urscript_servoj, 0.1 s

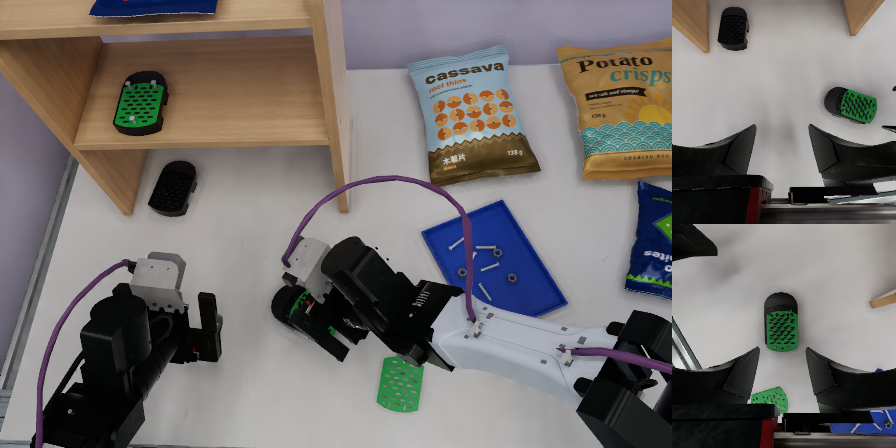R joints 55 103 59 -1 -6 -5, 248 67 68, 33 63 -70, 89 -46 0, 73. L joints -11 37 16 -15 -3 -2, 234 269 88, 81 -9 -58, -11 -99 0, 82. Camera -14 -12 852, 46 9 -88, 4 -100 -8
servoj([0.9521, 1.8017, 1.0330, -0.0130, -0.1047, -0.0923]) # right
rq_move(43) # right
servoj([-0.1907, 0.6475, 0.2819, -0.2594, -0.0608, -0.0435]) # left
rq_move(17) # left

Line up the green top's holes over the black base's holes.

servoj([0.9518, 1.8076, 1.0398, -0.0141, -0.0978, -0.0899]) # right
rq_move(44) # right
